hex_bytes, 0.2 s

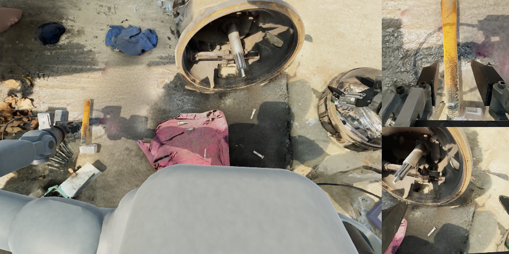R 468 740 316, -33 60 73, 93 9 35, 101. L -491 1067 264, 0 89 46, 100 0 2, 37. Camera 1187, 0 97 22, 100 0 0

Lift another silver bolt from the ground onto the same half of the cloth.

6FD74E95B85D7B283A000800800800800800800A07
